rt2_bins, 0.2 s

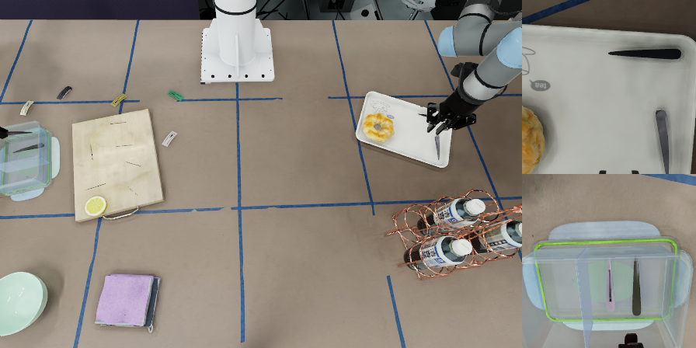R 394 -645 125, -7 33 -94, -98 -21 0, 12. L 409 592 96, 2 0 -100, 36 93 0, 24. Camera 853 1 810, -41 6 -91, 6 100 4

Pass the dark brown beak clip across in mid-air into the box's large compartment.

0 128 127 105 128 128 128 255 128 137 106 128 128 131 184
